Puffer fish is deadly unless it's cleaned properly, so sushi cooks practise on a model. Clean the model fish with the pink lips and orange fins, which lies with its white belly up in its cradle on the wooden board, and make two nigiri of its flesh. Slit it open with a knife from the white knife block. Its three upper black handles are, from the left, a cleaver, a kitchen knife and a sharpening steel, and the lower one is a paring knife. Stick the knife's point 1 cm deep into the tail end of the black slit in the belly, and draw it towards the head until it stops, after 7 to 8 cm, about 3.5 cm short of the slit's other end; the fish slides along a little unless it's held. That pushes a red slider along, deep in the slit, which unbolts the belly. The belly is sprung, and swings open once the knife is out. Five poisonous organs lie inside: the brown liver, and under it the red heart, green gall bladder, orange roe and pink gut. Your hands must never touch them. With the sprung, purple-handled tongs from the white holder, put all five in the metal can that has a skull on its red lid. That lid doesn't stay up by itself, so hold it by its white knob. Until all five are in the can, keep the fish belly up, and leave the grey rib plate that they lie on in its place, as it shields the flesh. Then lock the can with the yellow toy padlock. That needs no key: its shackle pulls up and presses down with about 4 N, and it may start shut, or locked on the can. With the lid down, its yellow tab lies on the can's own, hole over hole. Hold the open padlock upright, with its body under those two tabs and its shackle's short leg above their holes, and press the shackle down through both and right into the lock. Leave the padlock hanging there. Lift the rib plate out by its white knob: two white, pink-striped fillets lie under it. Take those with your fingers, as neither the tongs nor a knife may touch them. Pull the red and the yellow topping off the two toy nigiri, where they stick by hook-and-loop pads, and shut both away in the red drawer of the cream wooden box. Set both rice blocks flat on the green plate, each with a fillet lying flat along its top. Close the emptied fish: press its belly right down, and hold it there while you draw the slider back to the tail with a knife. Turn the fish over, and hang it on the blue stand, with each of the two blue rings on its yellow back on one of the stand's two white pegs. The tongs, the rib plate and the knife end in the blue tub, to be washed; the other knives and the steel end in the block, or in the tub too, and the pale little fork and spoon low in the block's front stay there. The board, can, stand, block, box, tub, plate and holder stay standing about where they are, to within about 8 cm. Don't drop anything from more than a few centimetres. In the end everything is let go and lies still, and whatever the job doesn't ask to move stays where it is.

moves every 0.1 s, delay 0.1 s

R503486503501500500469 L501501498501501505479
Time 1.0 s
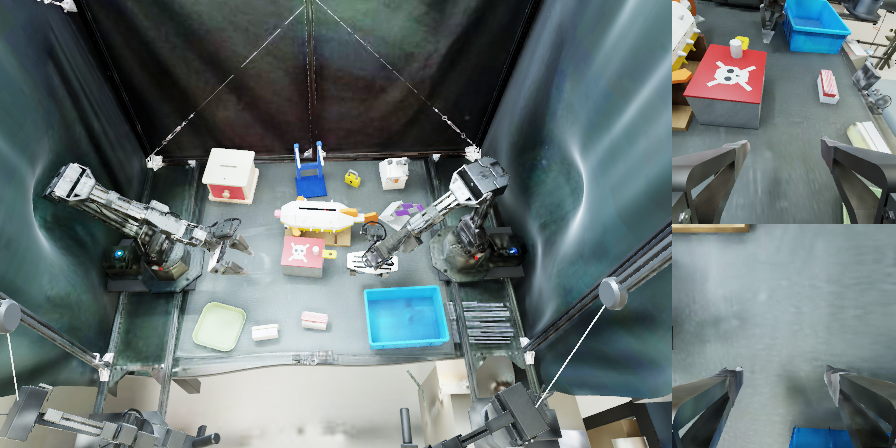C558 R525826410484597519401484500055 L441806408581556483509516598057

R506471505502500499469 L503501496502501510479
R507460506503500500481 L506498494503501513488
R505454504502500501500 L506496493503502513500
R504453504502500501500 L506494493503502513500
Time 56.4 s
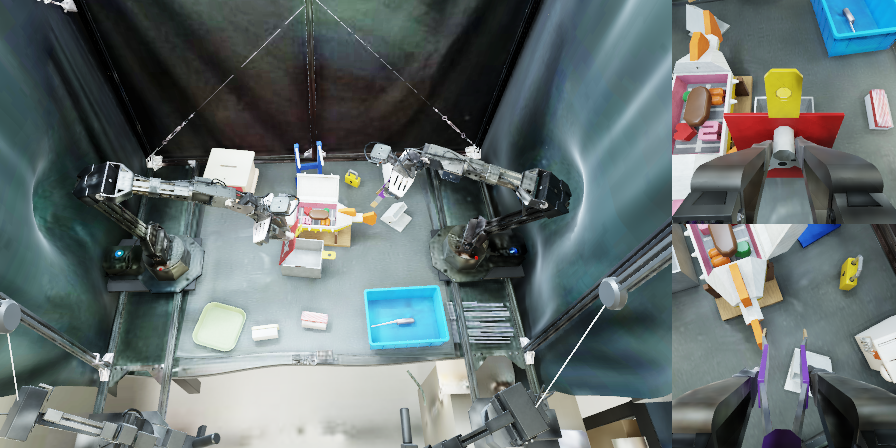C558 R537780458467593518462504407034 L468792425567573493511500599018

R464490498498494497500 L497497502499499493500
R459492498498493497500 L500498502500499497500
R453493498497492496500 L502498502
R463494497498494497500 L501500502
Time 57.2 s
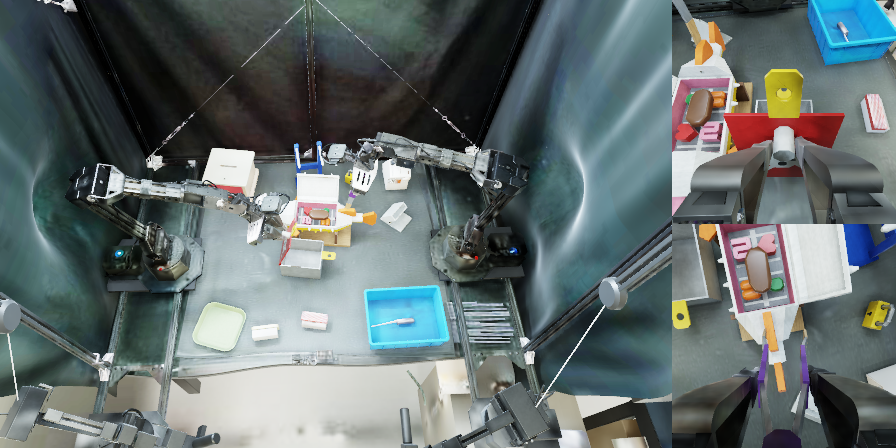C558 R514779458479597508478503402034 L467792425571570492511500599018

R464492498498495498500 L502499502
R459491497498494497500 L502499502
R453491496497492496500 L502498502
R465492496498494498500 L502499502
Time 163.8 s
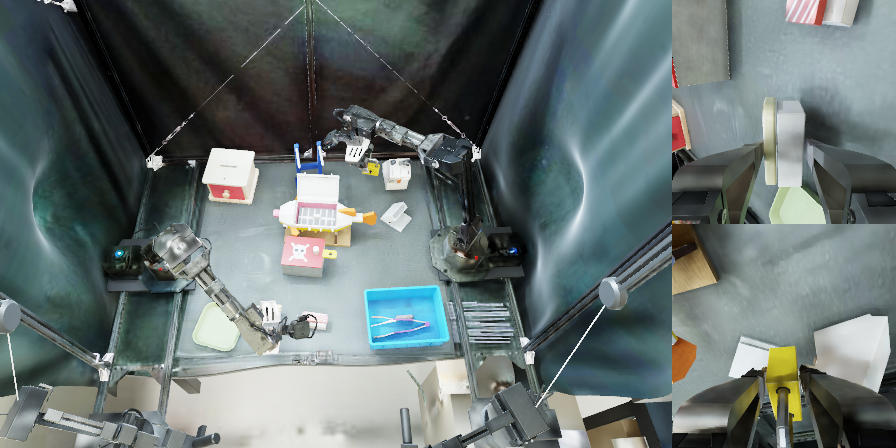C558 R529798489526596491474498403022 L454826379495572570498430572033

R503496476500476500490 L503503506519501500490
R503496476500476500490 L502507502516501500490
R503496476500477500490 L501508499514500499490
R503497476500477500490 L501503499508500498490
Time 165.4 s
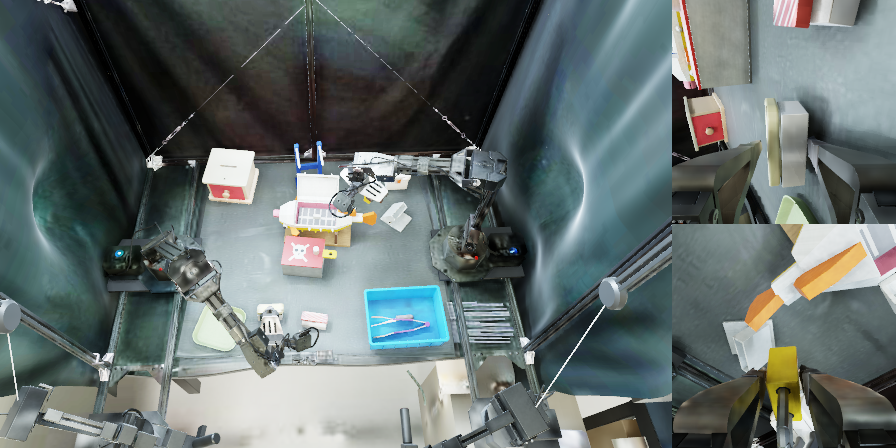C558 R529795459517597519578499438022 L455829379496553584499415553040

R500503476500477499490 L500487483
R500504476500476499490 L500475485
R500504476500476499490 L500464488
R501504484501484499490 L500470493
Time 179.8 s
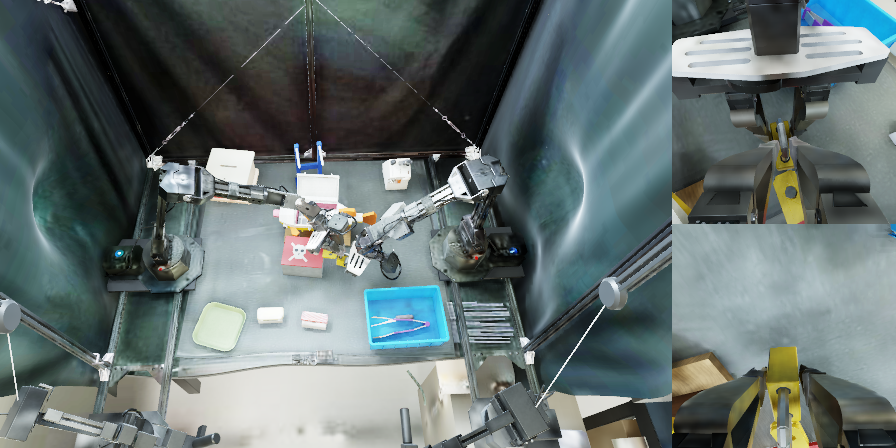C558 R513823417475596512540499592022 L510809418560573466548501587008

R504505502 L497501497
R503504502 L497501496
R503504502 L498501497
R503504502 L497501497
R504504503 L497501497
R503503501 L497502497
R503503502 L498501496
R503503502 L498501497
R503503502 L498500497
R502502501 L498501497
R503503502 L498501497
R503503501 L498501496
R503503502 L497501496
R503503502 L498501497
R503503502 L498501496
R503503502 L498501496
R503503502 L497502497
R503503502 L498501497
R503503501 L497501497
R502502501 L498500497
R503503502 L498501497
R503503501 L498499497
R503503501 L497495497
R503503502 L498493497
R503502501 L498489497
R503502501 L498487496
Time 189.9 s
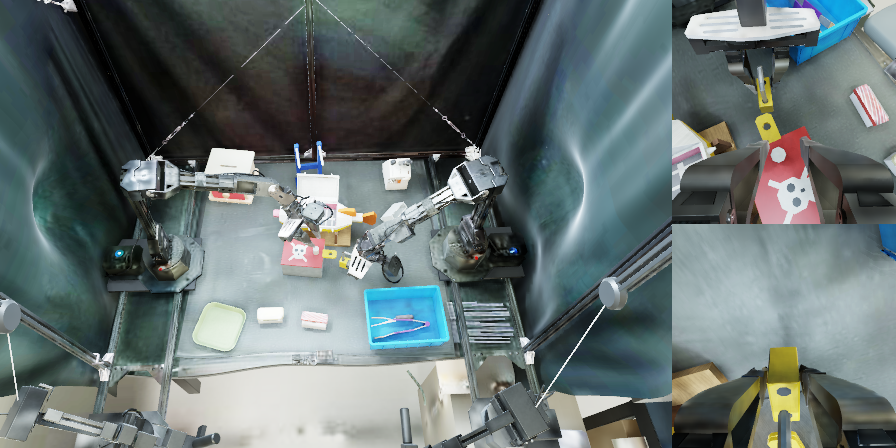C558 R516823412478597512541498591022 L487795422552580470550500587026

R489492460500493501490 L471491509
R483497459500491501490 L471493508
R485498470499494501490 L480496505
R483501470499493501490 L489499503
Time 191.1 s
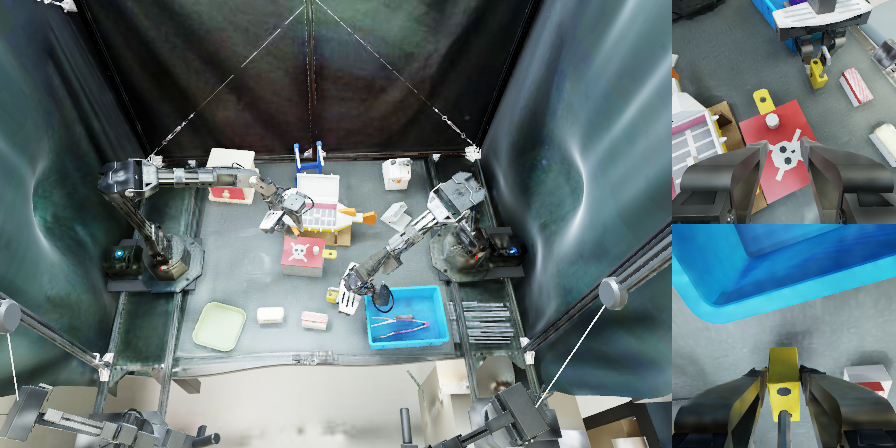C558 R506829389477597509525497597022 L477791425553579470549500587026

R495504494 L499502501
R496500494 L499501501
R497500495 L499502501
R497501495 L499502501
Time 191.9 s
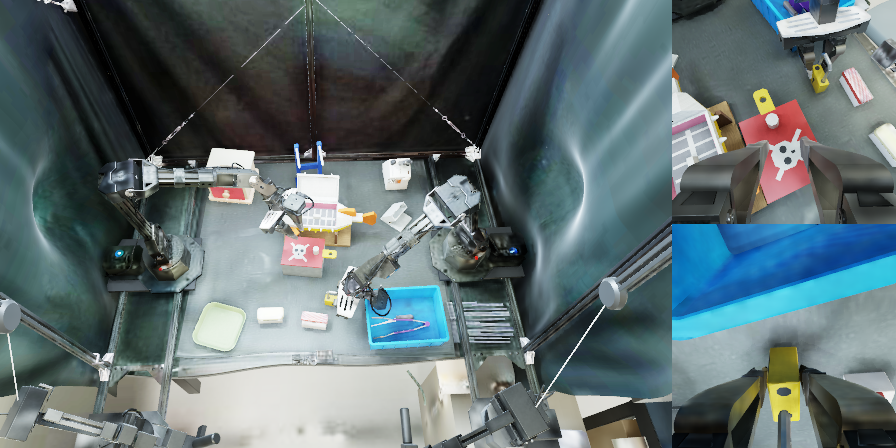C558 R504832388475597509525497597022 L477791425553579470550500587026

R500502498
R501502498
R502502497
R502502497
R502501497
R502502498
R502502497
R502502497500500500526
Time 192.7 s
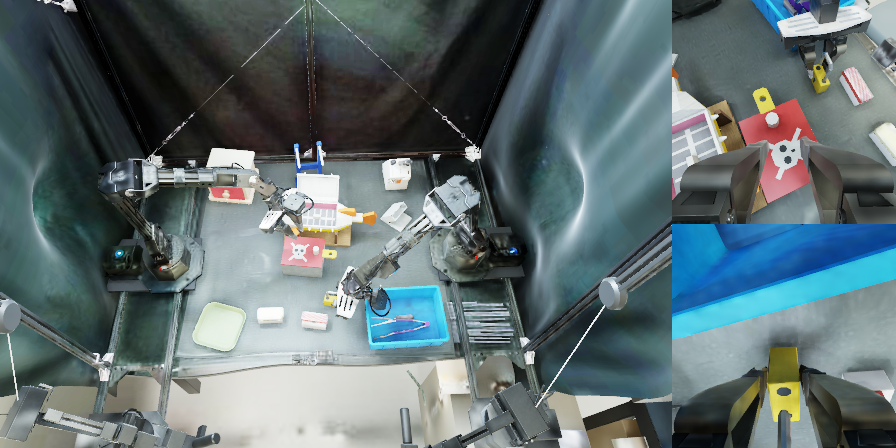C558 R504832388475596509525498597022 L477792425553580470550500587026

R502501498500499500526
R501500498499500500517
R501499497
R501499498
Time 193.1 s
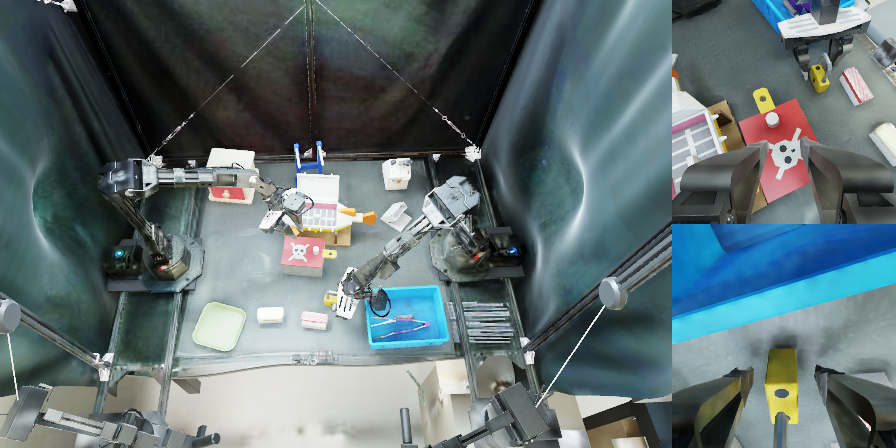C558 R504833388475597508525498597045 L477792425553579470550500587026

hold
R502500499
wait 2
R502483500
R502465500
R500449499
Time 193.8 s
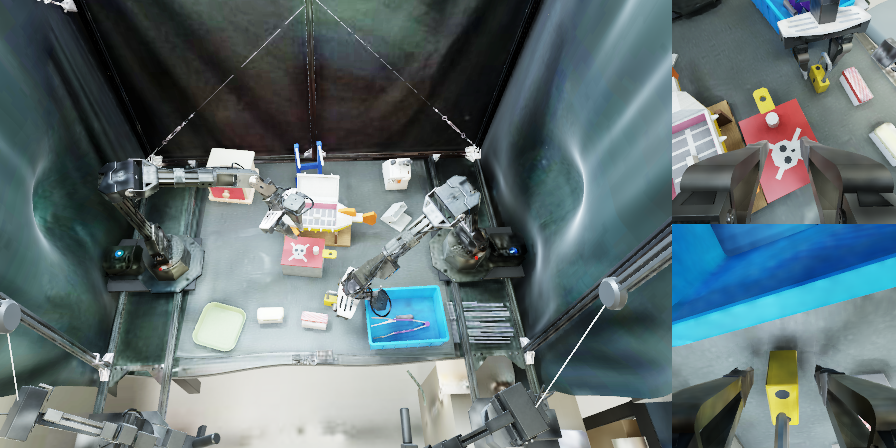C558 R505830389477597509525497597045 L477792425553579470550500587026

R497442497
R496441496499501503500
R496442496499503503500
R496459496499510502500
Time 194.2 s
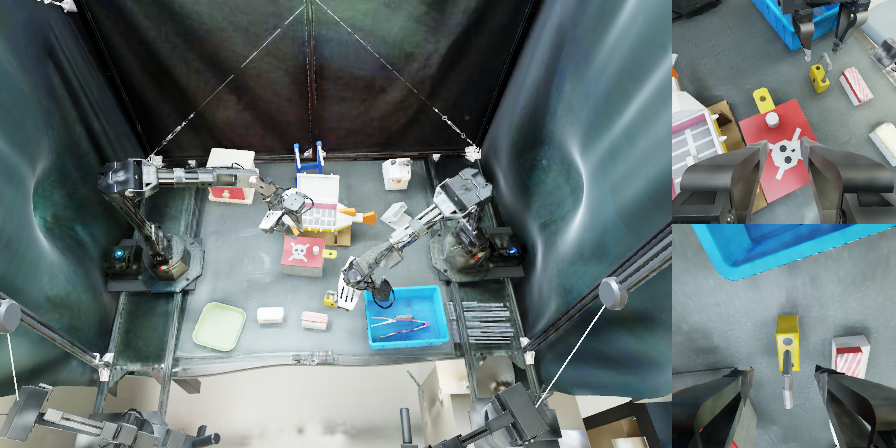C558 R505813389477597510527497596045 L477792425553579470550500587026

R495474496498517502500
R494486496499520502500
R495492498499521502500
R495495498500521502500
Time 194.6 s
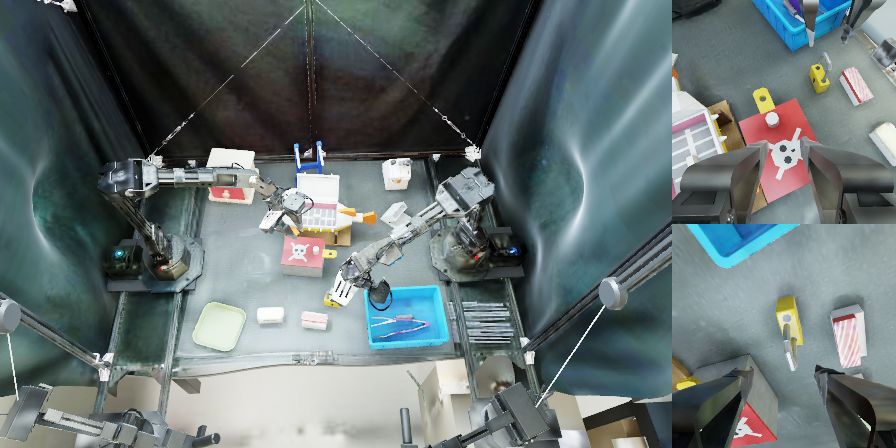C558 R504808389480597515550498587045 L477792425553579470550500587026

R495496498500521502500
R494495498500521501500
R494495498499521501500
R495495499499521501500
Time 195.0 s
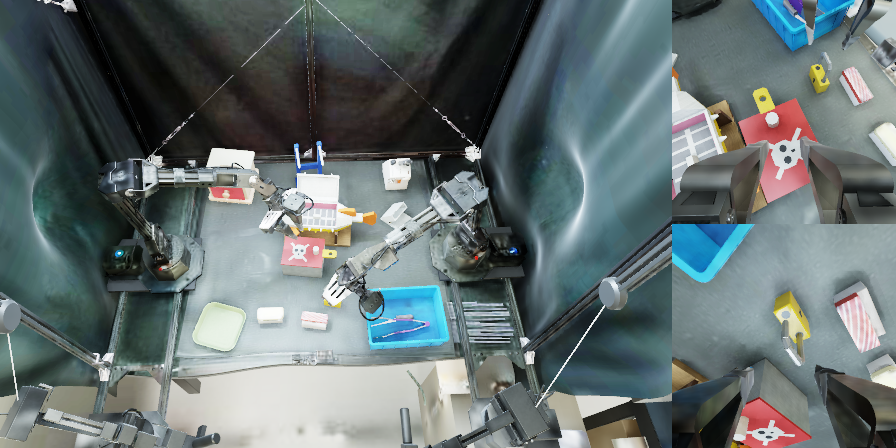C558 R503808390484597520572497570045 L477792425552580470550500587026

R494495498499521502500
R494495500500522502500
R494495500500522502500
R494494500499522501500
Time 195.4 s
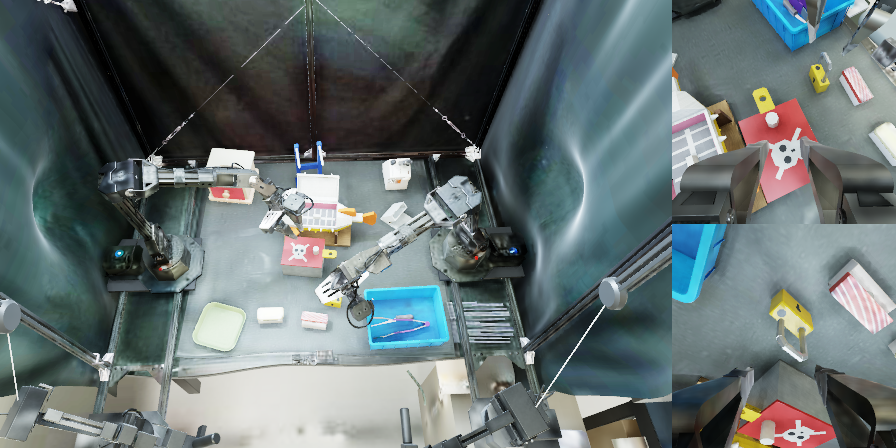C558 R502808390490596524588497548045 L477792425552580470550500587026

R494494501499522501500
R494495500499523501500
R493495502499523502500
R493494502499523502500
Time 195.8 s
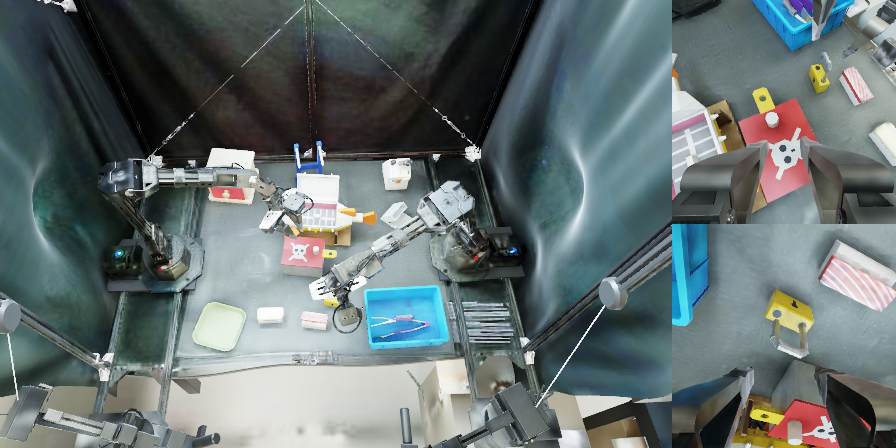C558 R501809390497596527597497522045 L477792425552580470550500587026

R493494502499523502500
R493493502499523502500
R494494501499523501500
R493494502499523501500
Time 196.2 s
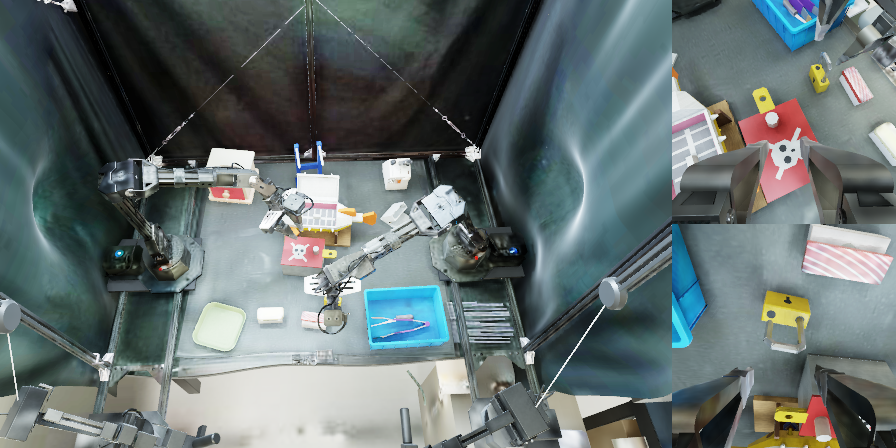C558 R500809391505596527600497494045 L477792425552580470550500587026

R493493502499523502500
R493494502499523502500
R493494502498523502500
R493493502498523502500
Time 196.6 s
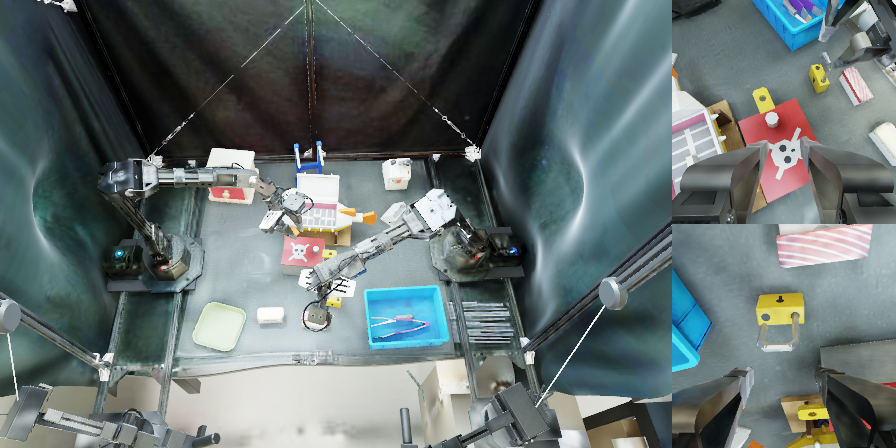C558 R499809391512596526594497466045 L477792425552580470550500587026

R493494502499523502500
R494493501499523502500
R493493502499523502500
R493493501498522502500
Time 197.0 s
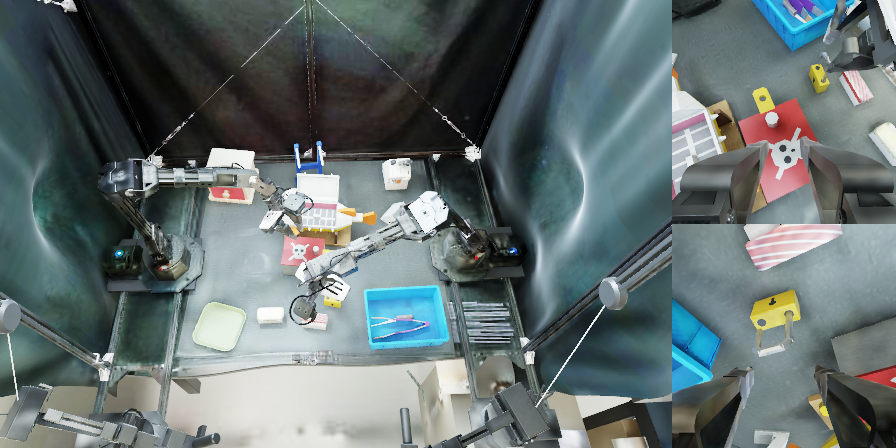C558 R498809392519596522581498441045 L477792425552580470550500587026

R493493502498523502500
R493493501499523502500
R493493501499523502500
R493493501499522502500
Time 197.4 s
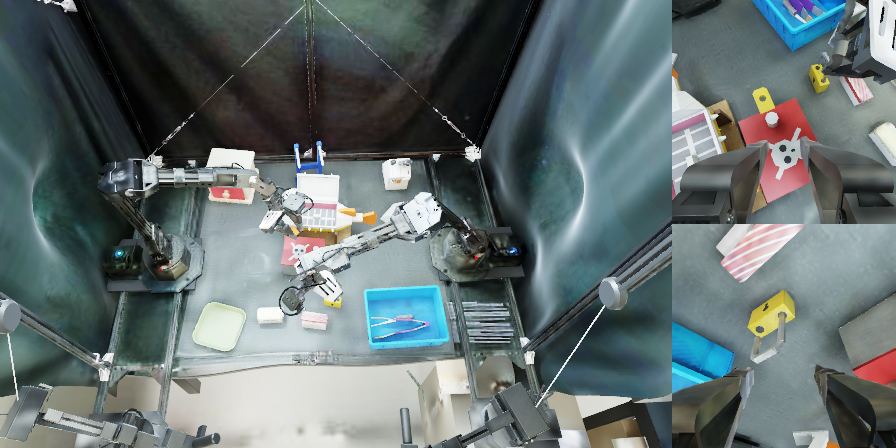C558 R497810392524596516561498421045 L477792425552580470550500587026

R493492503499523502500
R492493502499523502500
R492493502498523503500
R492493503499523503500
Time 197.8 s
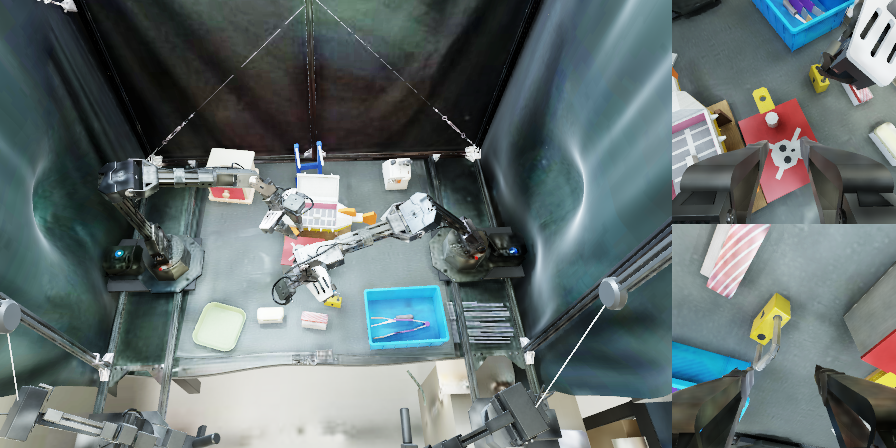C558 R497810392528595510537499407045 L477792425552580470550500587026

R492491502499523503500
R492492501499522503500
R492492501498523503500
R493493502498523502500
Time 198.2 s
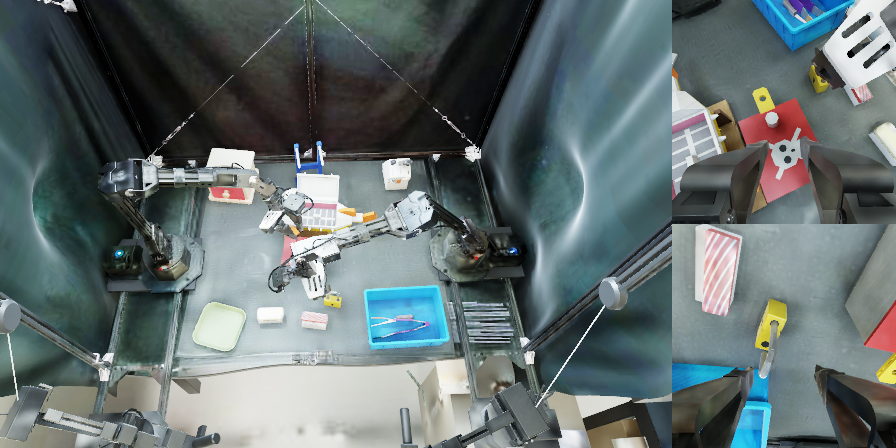C558 R496810393529596502510499401045 L477792425552580470550500587026

R492492502499523503500
R493492503499523502500
R493492503499523503500
R495493502499515502500
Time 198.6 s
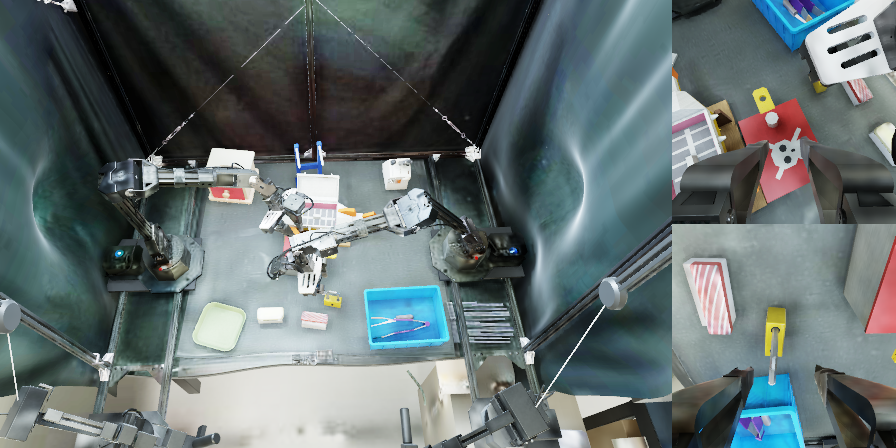C558 R494810393529596495482500402045 L477792425552580470550500587026

R497491502499506502500
R498490501499502502500
R498490501
R497490502499501503500
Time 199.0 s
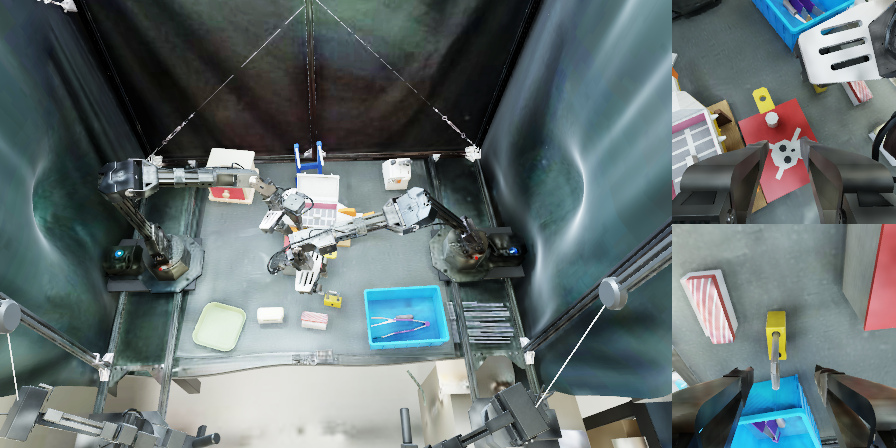C558 R494811393529596493477500403045 L477792425552580470550500587026

R497490502499501503500
R497490502499501503500
R498490501
R498490501
R498490502
R498490502
R498490502
R498490502
R498490502
R498489502
R498490502
R498490502
R498489502
R498489502
R499490501
R498489502
R499489501
R498489502
R498490502
R498489501
R505495495499499503500
R512502489499497503500
R511510488499497503500
R509518488499497503500
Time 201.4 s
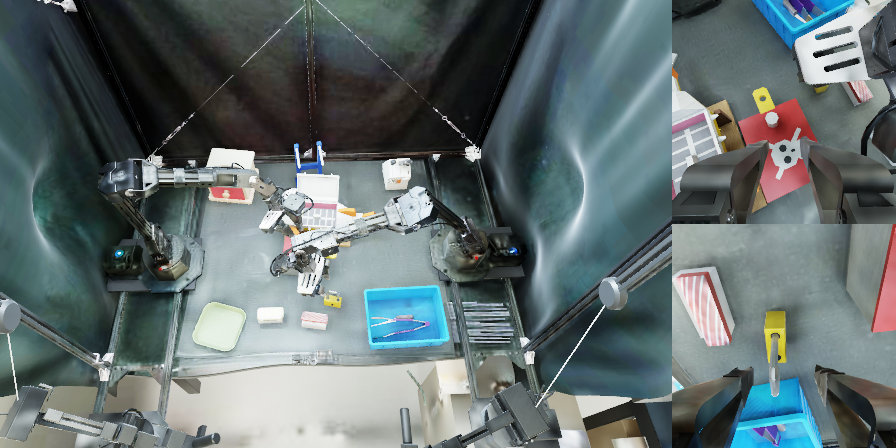C558 R497815392529595493478500403045 L477792425552580470550500587026

R504521493499498503500
R501519497499498503500
R500517498
R500510499
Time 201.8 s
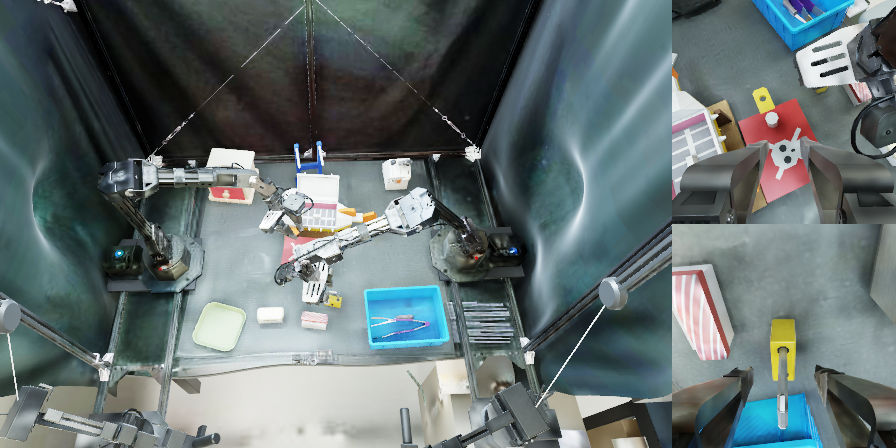C558 R498824390528596493479499402045 L477792425552580470550500587026

R500508499
R500508498
R500508498
R499504498
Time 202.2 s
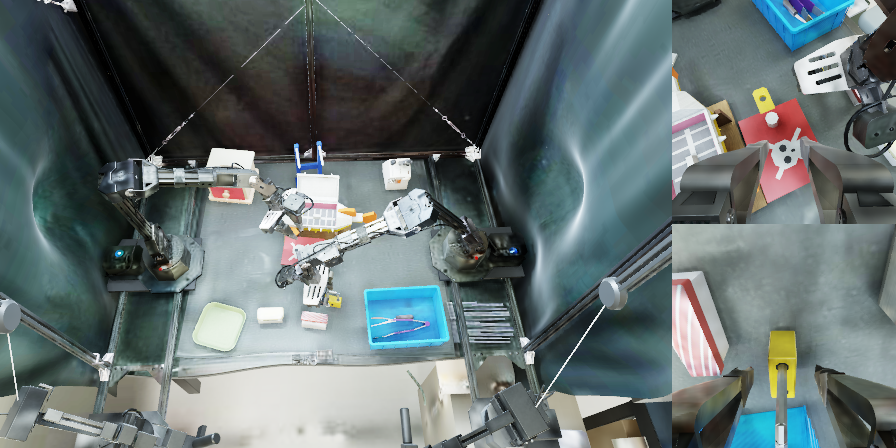C558 R498828390528596493479499402045 L477792425552580470550500587026

R500503499
R500503498
R499503499
R499503499
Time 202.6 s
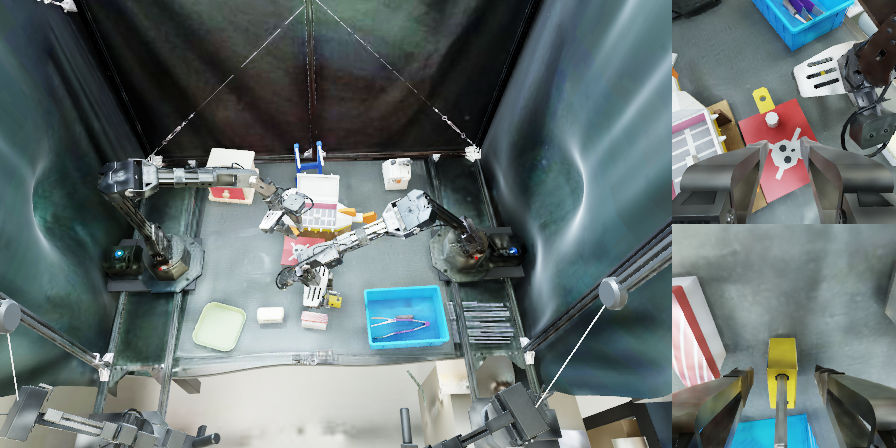C558 R498830390528596493479499402045 L477792425552580470550500587026

R499502499
R500503498
hold
R500499498
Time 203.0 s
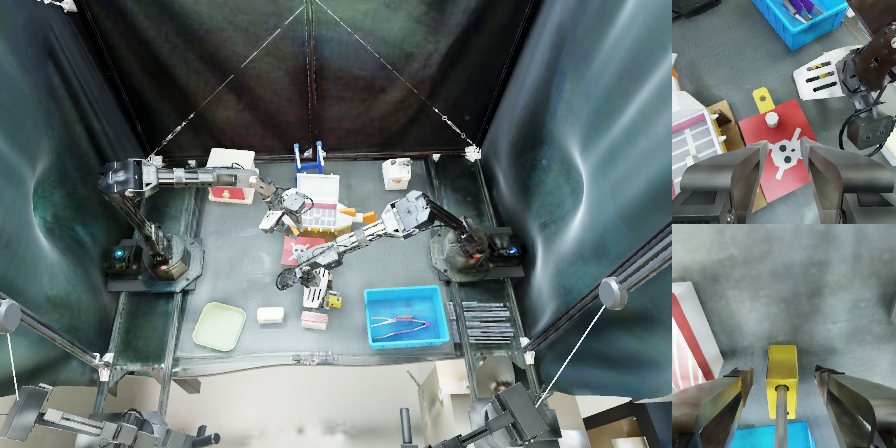C558 R498832390528596493479499402045 L477792425552580470550500587026

R500497499
R500497499
R499496499
R499496499
R500496498
R499496499
R500496499
R499496499
R499496498
R499495498
R499496498
R499496499
R499496498
R499496499
R499495499
R500496498
R499496498
R499496499
R499496499
R500496498
R499496499
R499496499
R499496498
R499496499
R499496499500499501465
R499496499500499501465
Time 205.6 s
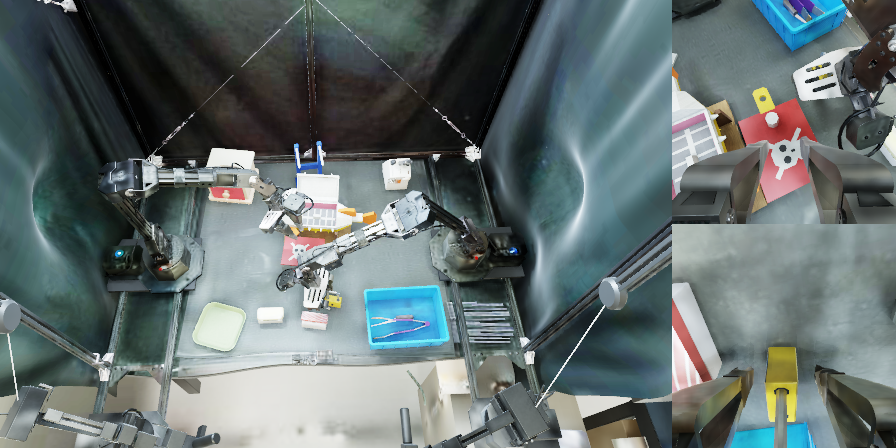C558 R498833390528596493479499402033 L477792425552580470550500587026

R500495498500499501478
R499495497499499502490
R498495498499499502490
R498495498500499502490
R499480499
R499465498
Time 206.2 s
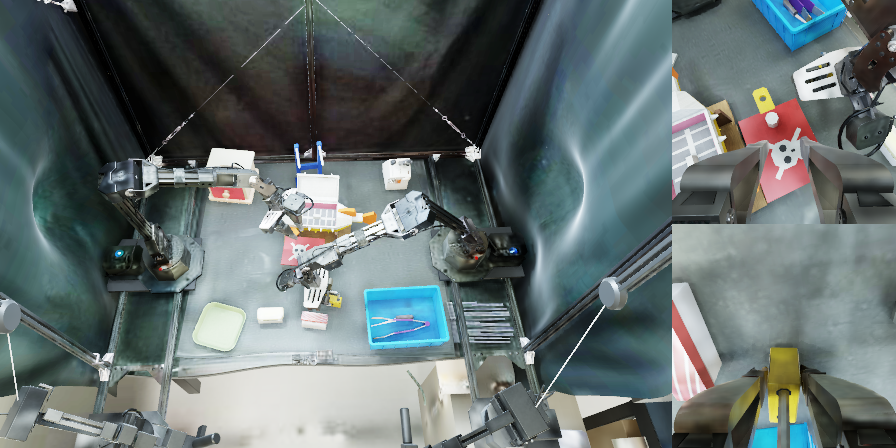C558 R498833391529596493479500402022 L477792425552580470550500587026

R498465498
R494456496498500504490
R494450496499500505490
R494456497499500505490
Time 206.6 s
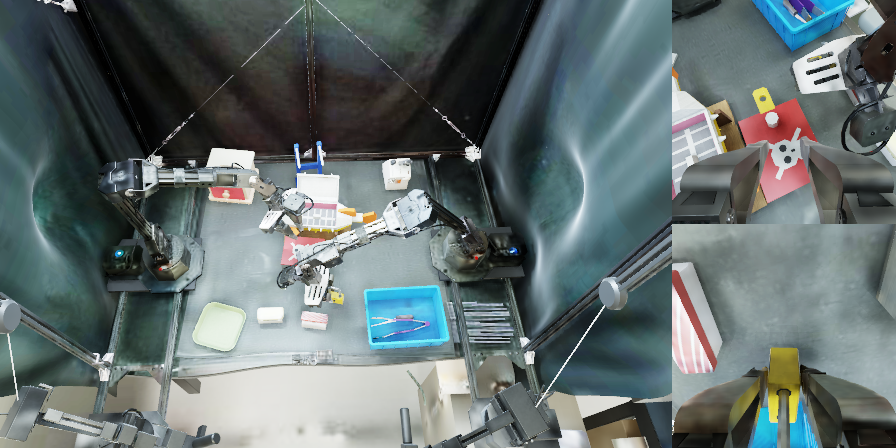C558 R499824391531595494480501402022 L477792425552580470550500587026

R496459499499493505490
R498459500498486504490
R500465501498480504490
R501474501498478504490
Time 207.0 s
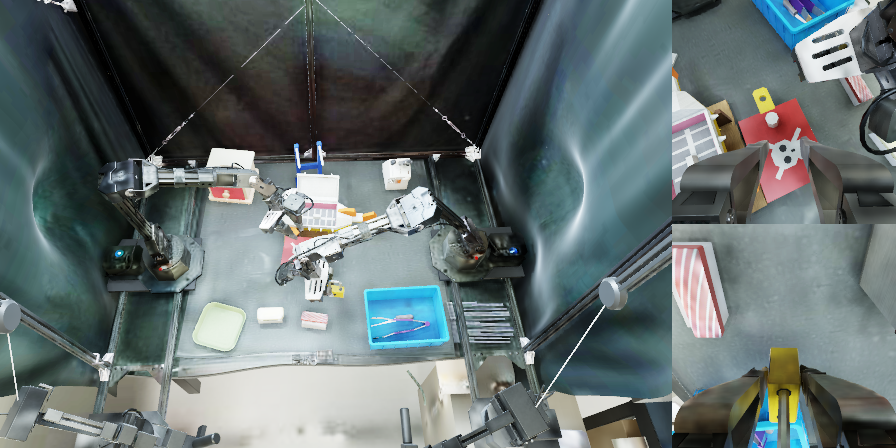C558 R500816392532595497493500400022 L477792425552580470550500587026

R502480501499477505490
R503483502499477505490
R504485503499477504490
R506487503499477503490
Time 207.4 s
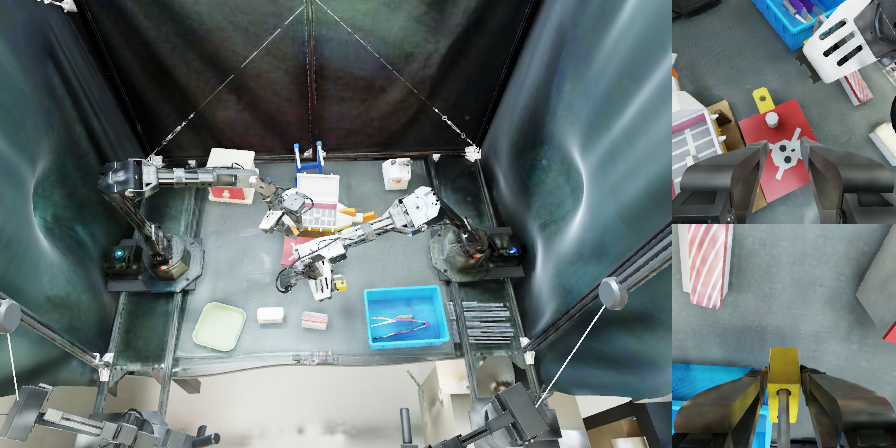C558 R501814394530595505521498402022 L477792425552580470550500587026

R505488504499477503490
R505488504499478503490
R505487503499477503490
R506488503499477503490
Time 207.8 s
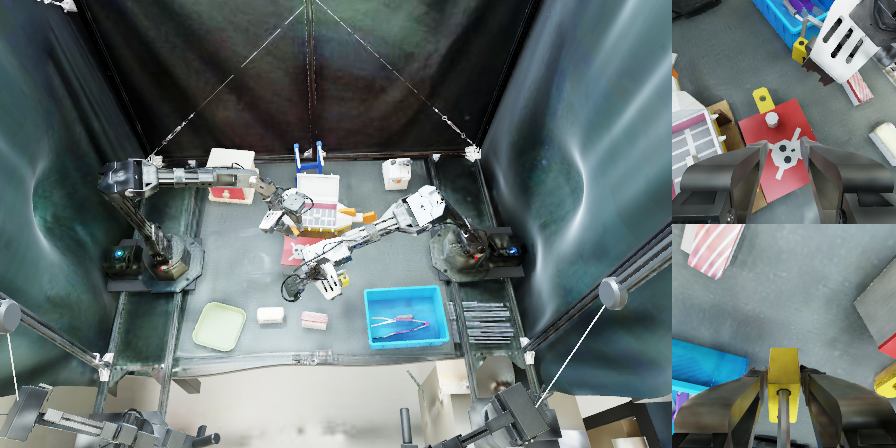C558 R503814396528595512547497412022 L477792425552580470550500587026

R505488503499477503490
R505489504499477503490
R506489504499477503490
R506489504499477503490
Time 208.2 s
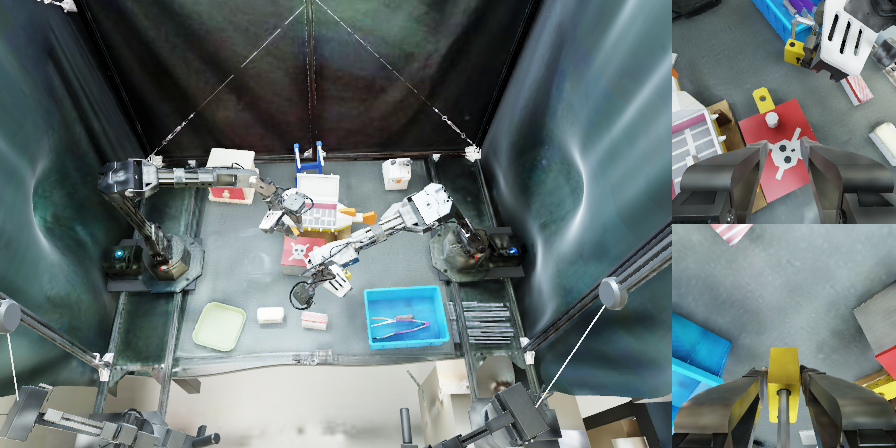C558 R506814398524595519570496429022 L477792425552580470550500587026

R505489503499477503490
R506490504500477502490
R506490503499477503490
R505491503499477503490
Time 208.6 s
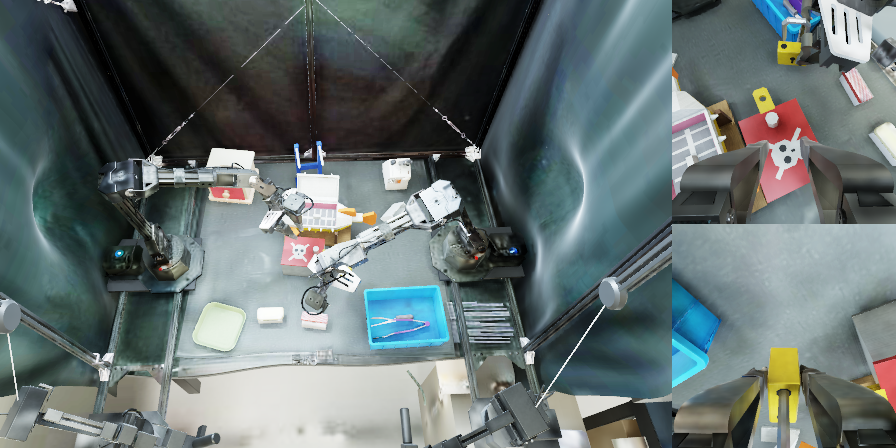C558 R508814400518595524587496451022 L477792425552580470550500587026

R505491504499477503490
R505491504499477502490
R505491504499477502490
R506493504499477503490
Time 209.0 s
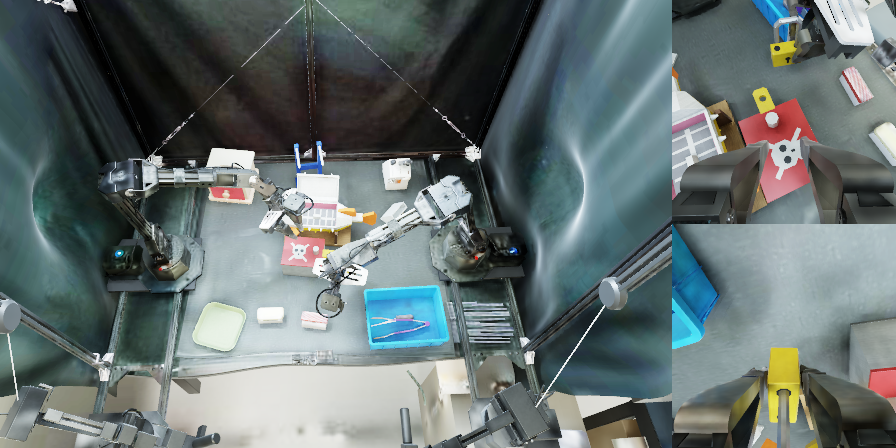C558 R510814402511596527597495477022 L477792425552580470550500587026

R505494504499477503490
R505494505499477503490
R504495505499477502490
R504496506499477502490
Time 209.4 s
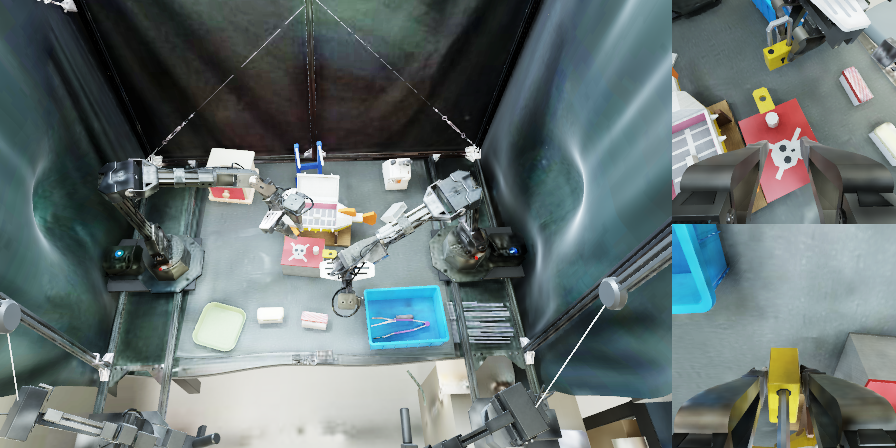C558 R512814405503596528600496505022 L477792425552580470550500587026

R504497506499477502490
R504498507499477502490
R503498508500477503490
R504499510500477502490
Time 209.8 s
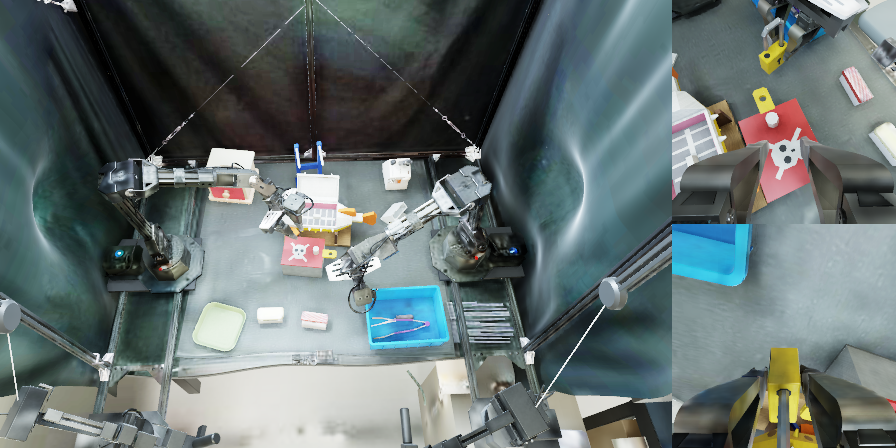C558 R513815407494596527594496534022 L477792425552580470550500587026

R504501512500478502490
R503502512499478502490
R502502514499479502490 L508502498500501500474
R502503513499478502490 L516505496500500501474
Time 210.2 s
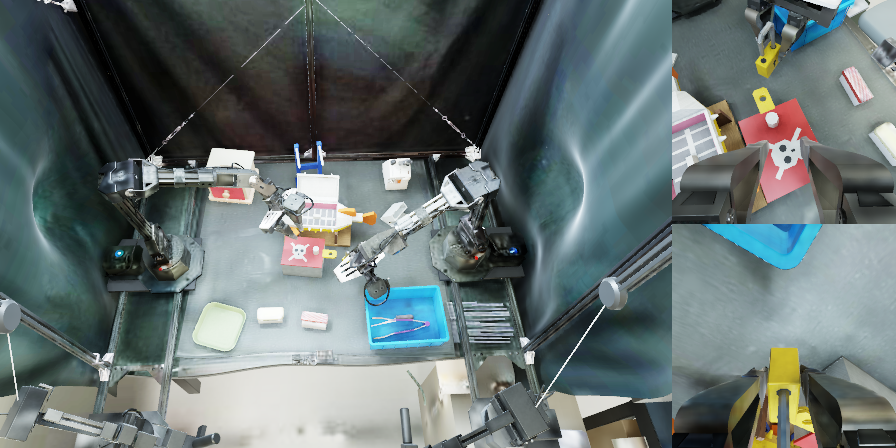C558 R515817410487596523581497559022 L477792425552580470550501587014

R503504514500479501490 L521507493500500500487
R503505514500479501490 L523505491
R503505513499479501490 L524505490
R503505513499479501490 L523505491
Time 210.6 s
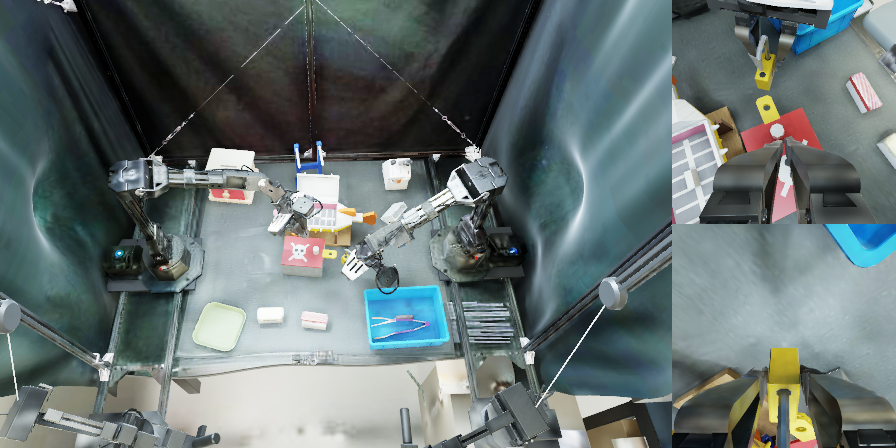C558 R516819414481596518560497580022 L484795424552580470549501587000

R502502510499487502490 L516503493
R500502507499490502490 L514501494
R500504506500491501490 L513501494
R500504507500491500490 L513501495
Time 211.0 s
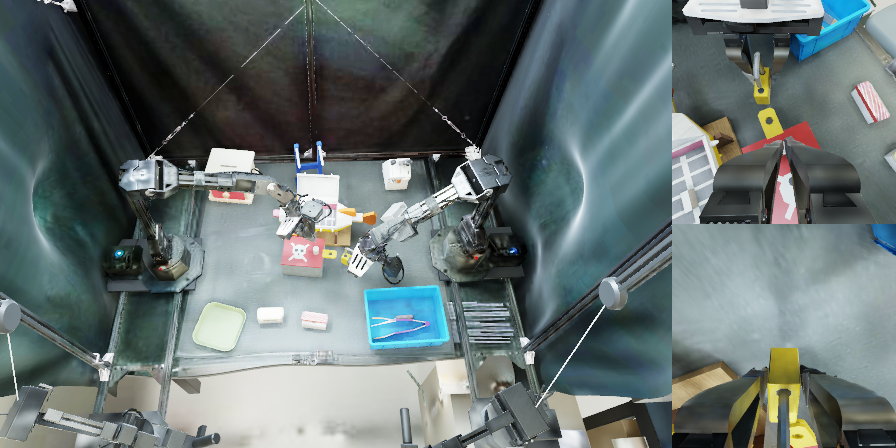C558 R517822417477596514545498589022 L490797422552580470549501587000

R500502506500493501490 L511501495
R499503505500496501490 L507500495
R497502503 L505498496
R496503502 L503498496
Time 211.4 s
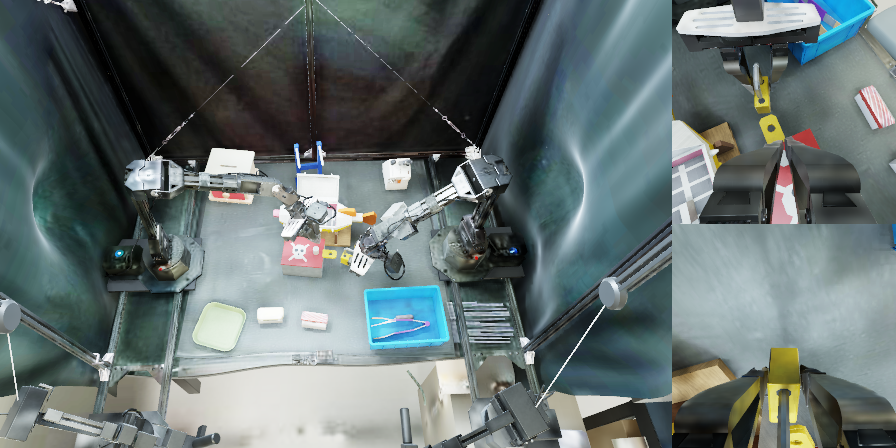C558 R516822417475596512541499591022 L491798422552580470549501587000

R496505502 L502497496
R495505502 L502497496
R496504502 L502498496
R496501502 L502497496
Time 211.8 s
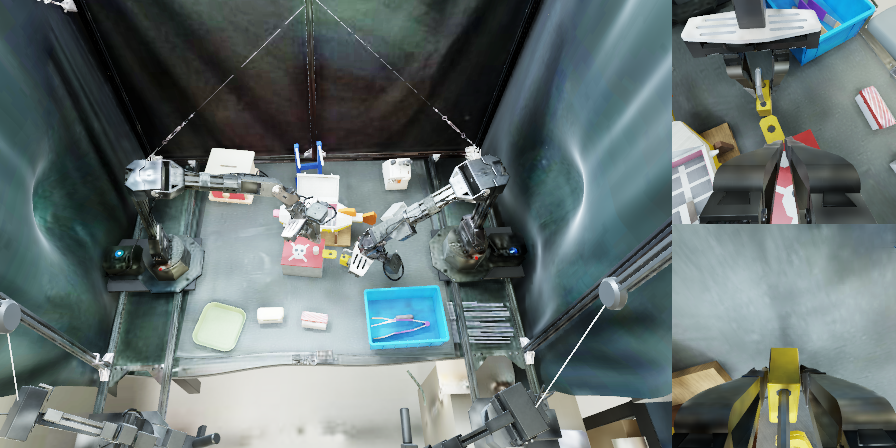C558 R516824417476596512541499591022 L492797422552580470549501587000

R497499502 L502497497
R496498502 L501498496
R497499502 L501498496
R497498503 L502498497
R497499502 L502497496
R497499502 L502497496
R497499501 L502496496
R497498501 L502497496
R497498502 L502498497
R497498502 L501498497
R497499501 L501498499
